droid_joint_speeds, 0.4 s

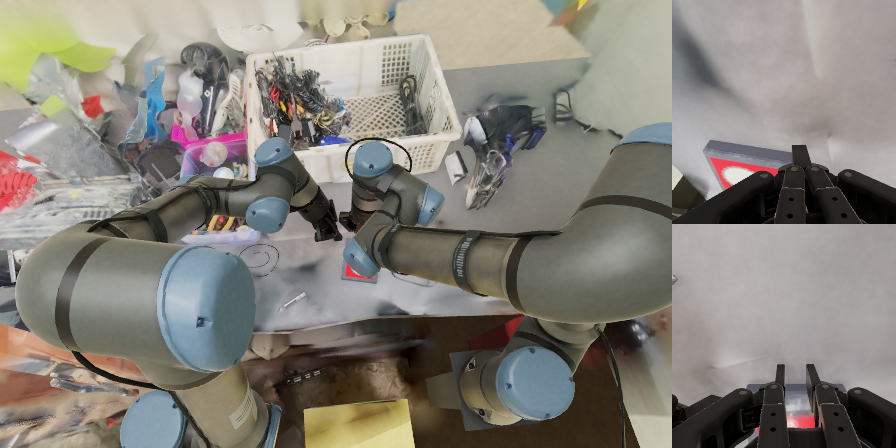R joints -45 -105 -125 -44 95 57, 392 -91 16, -10 2 -99, -23 -97 0, 20. L joints -103 -110 -117 -55 64 -90, 391 -20 28, -29 -39 -88, 95 -23 -21, 0. Camera 5 3 952, 42 -2 -91, -10 -99 -2

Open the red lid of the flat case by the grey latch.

[0.00, 0.00, 0.00, 0.00, 0.00, 0.00, 1.00, -0.01, -0.02, 0.00, 0.03, 0.00, -0.01, 1.00]
